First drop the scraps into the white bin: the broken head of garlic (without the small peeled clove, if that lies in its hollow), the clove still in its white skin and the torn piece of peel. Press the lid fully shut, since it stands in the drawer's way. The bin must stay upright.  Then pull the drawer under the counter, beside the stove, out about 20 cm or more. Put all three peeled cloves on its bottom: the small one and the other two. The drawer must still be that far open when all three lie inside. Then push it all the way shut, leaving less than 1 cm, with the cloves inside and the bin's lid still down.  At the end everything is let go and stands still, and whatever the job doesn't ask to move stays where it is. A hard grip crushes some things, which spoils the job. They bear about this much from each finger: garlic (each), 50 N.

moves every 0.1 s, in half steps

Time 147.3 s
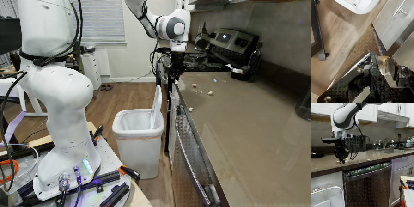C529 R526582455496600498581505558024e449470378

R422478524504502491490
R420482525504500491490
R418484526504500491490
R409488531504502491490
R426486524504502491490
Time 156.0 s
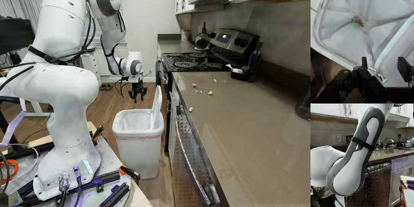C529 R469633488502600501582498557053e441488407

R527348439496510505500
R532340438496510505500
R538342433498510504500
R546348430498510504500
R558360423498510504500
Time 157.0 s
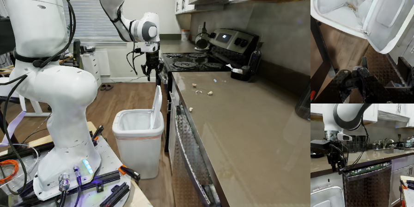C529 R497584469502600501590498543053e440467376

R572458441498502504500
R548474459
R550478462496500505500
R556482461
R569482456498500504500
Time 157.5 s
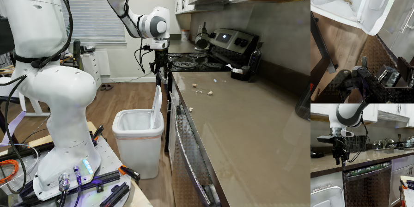C529 R509579461502600501592498539053e441466373

R558486465
R563492464
R565496465498498504500
R573500463497500506500
R559502471497500506500
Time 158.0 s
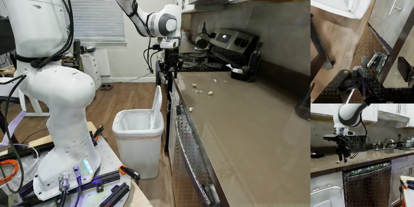C529 R521578454503600501593497537053e444467372

R562504472497500506500
R566506474499500507500
R573506470499500507500
R559504478499500507500
R562504476499500507500
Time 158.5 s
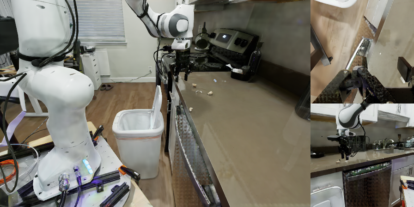C529 R535578446503600499594497533053e448468374

R565504477502500508500
R570504474502500508500
R559504478502498508500
R552504482501498506500
R544504489501498506500
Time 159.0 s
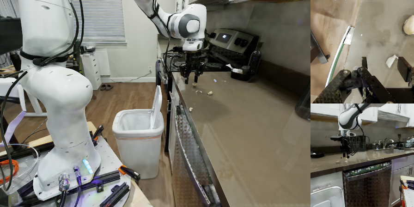C529 R548578440503600499595497531053e453471376

R537504493501498506500
R533504493500498509500
R527504494500498509500
R521502497502496508500
R518502499502496508500
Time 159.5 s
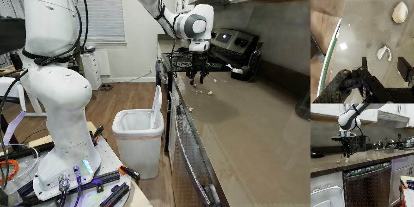C529 R554579437503600499596498529053e456473378

R516502500502496508500
R514502501501496506500
R514502501501496506500
R508502502502496508500
R504502502502496508500
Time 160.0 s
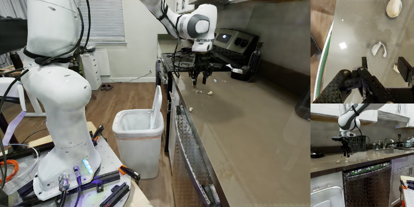C529 R557579436503600498596498529053e458474379

R500502504504496507500
R497500506504496507500
R495500507503494505500
R495500507503494505500
R497500506501496506500
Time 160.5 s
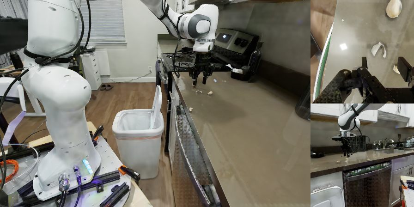C529 R557579436501600499595499530053e458474379

R499502503
R501502502
hold
hold
hold
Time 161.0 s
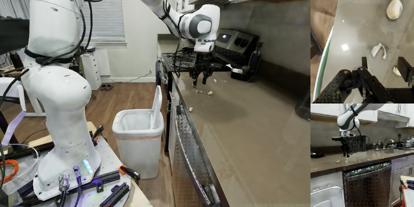C529 R558579436499600499595501531053e459475380

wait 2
R501518502
R503532501
R505540501
R507544501
R511540503
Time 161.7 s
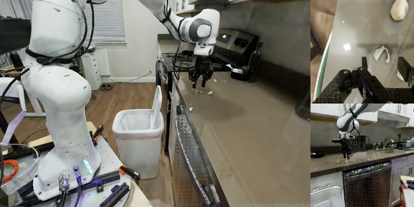C529 R557584436498600498595503530053e460476382

R511536503
R508526502504500495500
R508522502504500495500
R507520501504500495500
R504522500504500495500
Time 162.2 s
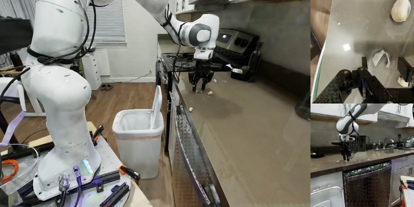C529 R558588437498600498595503530053e461478384

R504524500
R503524498
R503518498
R503514498
R502508499
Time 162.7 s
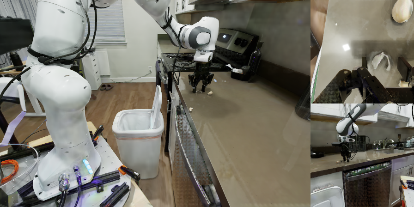C529 R558590437498600498595502530053e462479384

R502506499
R502506499504500495490
R502506499504500495490
R498506497502500496493
R493506495
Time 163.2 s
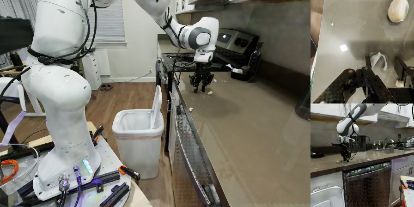C529 R559590437500600500595500530042e462478384

R491506496
R491506496
R491506496
R493506495
R493506495
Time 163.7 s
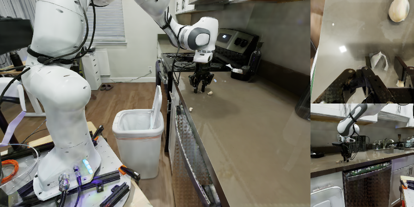C529 R559590437501600501595499530042e461478383

R494506497
R495506496497498502460
R495506496497498502460
R499506498498498501461
R502508499498500501471
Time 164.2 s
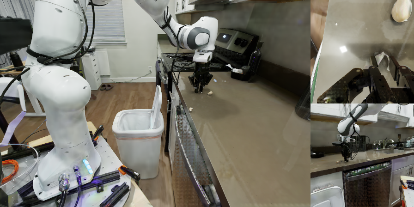C529 R558590437500600501595499530025e461477383

R501502497498500501476
R501502497498500501476
R501502497498500501476
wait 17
R494458501498490501490
R485414506498478501490
R460408518498474501490
R443406533499472498490
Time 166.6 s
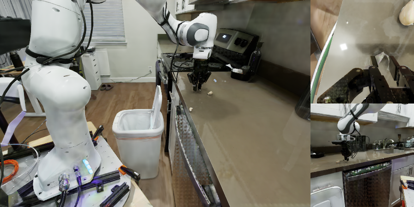C529 R555585437499600499592501539025e459475381

R428420543501474497490
R416444546501476497490
R410464544501478497490
R410474540501478497490
R440474527501484497490
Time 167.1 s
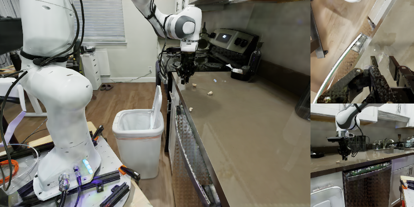C529 R538581446498600498585503553025e452471377

R443474530502486496490
R445474533503486494490
R433476540503484494490
R451476535505486493490
R447476537505486493490
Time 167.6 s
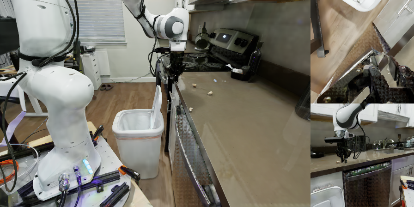C529 R526581451497600497579504561025e448469376

R444476539505486493490
R435476544505486493490
R450476538506490494490
R448480539506488494490
R447484540505488493490
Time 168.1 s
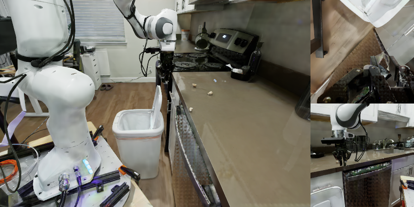C529 R513582457497600498573504569025e444467374

R439488546505486493490
R454486540505490493490
R452492541506488494490
R451498544506488494490
R443504549506484494490
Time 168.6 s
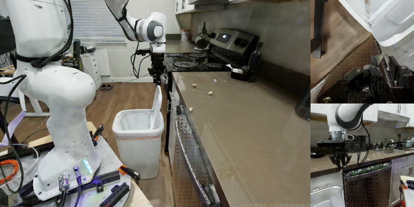C529 R499586463497600498564504577025e441467375

R459498542506488494490
R460506543506486494490
R461516545506484494490
R455526551504480495490
R468520546504484495490
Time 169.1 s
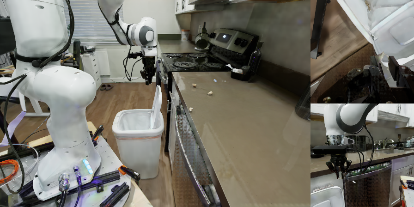C529 R487591468498600498555503583025e440467377

R470530549504484495490
R473538550506482494490
R468548553506480494490
R478536547504484495490
R479542549504484495490
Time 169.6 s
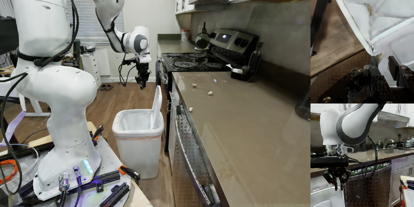C529 R478601472498600498546503589025e440470383

R482548549504482495490
R480558553504480495490
R488544548504484495490
R491552549505484497490
R494556550507484496490
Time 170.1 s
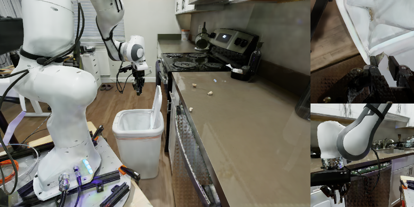C529 R472613476498600497535503594025e441474390

R494566554507482496490
R498550549504486495490
R497556552504486495490
R499560556504484495490
R497570559507482496490
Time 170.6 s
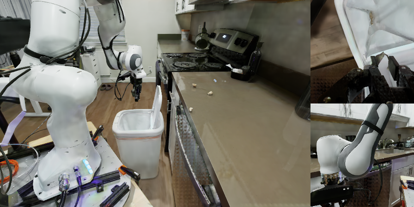C529 R468624478498600497527503596025e442479397

R504556555505486497490
R502562556505486497490
R501566559504484495490
R498574561506482494490
R502558556506486494490
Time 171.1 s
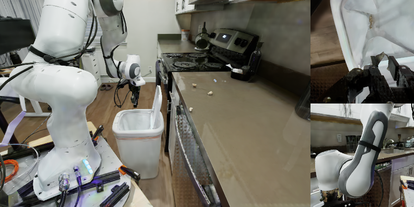C529 R464639481498600497516503599025e444488406

R500564557506486494490
R501568559507484496490
R500572560505482497490
R503560558505486497490
R507556556504488495490
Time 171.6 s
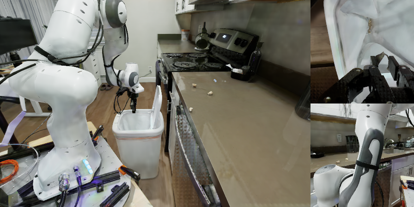C529 R460651483498600497507503600025e445496413

R508548555506490494490
R509542552506490494490
R510536550506490494490
R512528549506492494490
R513522548506494494490
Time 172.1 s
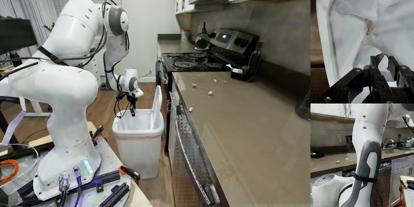C529 R458660485498600497501503600025e445504418

R515516547506494494490
R514514545506494494490
R515514542506494494490
R513516543506496494490
R515510542506496494490
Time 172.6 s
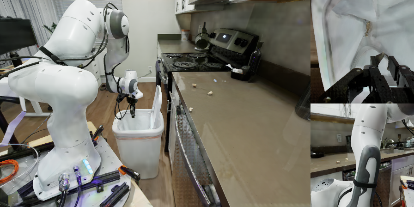C529 R457663486498600498498502600025e445507420

R517506541506498494490
R517500538504498495490
R519496537504498495490
R519494537504498495490
R520494535504500495490
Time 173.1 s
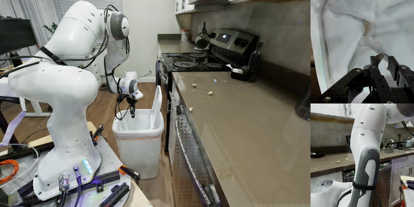C529 R457664488498600499497501600025e445508420

R517496530
R514500517
R508502507
R504502500
hold
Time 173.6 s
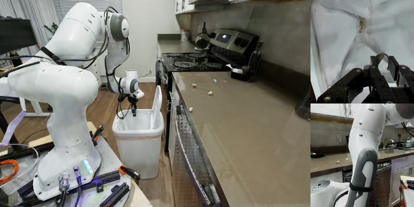C529 R459664492500600500497500600025e445509421

R500498496
R500496496
R500496496
R498496497
R498496497
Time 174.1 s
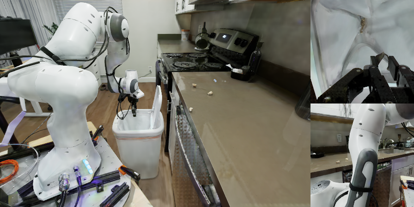C529 R459664492500600500497500600025e445509421

R499496498
R499496498
R499496498
R499496498500500500516
R499496498500500500516
R499496498500500500516
R499496498500500500509
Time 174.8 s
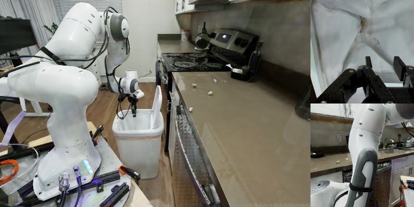C529 R459664492500600500497500600041e445509421

hold
hold
hold
hold
hold
